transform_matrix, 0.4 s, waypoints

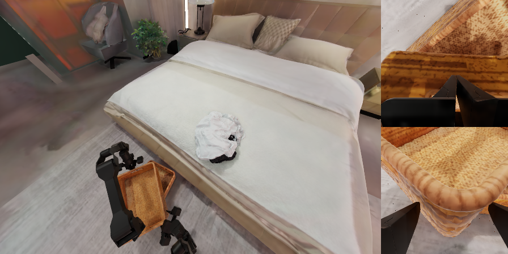R 65 189 225, -15 81 -56, 97 23 8, 73. L 143 590 247, -26 -38 -89, 85 -53 -2, 0. Camera 238 92 1154, 45 34 -82, 59 -81 -1
right matrix: -0.192 0.970 -0.146 0.065 0.533 0.228 0.815 0.189 0.824 0.079 -0.561 0.225; gripper: 0.073
left matrix: 0.462 0.850 -0.255 0.143 0.762 -0.527 -0.377 0.590 -0.455 -0.020 -0.890 0.247; gripper: 0.000

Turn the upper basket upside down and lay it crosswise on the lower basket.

right matrix: -0.220 0.966 -0.134 0.069 0.501 0.230 0.834 0.199 0.837 0.117 -0.535 0.233; gripper: 0.068
left matrix: 0.451 0.856 -0.254 0.141 0.755 -0.517 -0.402 0.587 -0.476 -0.010 -0.880 0.251
